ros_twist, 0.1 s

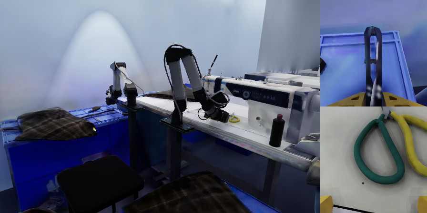R 238 -327 25, 82 16 -55, 18 -98 -1, 73. L 76 760 -97, 6 83 -55, 100 -7 1, 12. Camera -728 -972 410, 61 74 -28, 77 -63 1

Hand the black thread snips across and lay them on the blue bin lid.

right_twist: {linear: {x: 0.000, y: 0.000, z: 0.000}, angular: {x: 0.00, y: 0.00, z: 0.00}}
right_gripper: {position: 0.074}
left_twist: {linear: {x: -0.001, y: -0.003, z: -0.083}, angular: {x: -0.03, y: -0.01, z: 0.02}}
left_gripper: {position: 0.000}
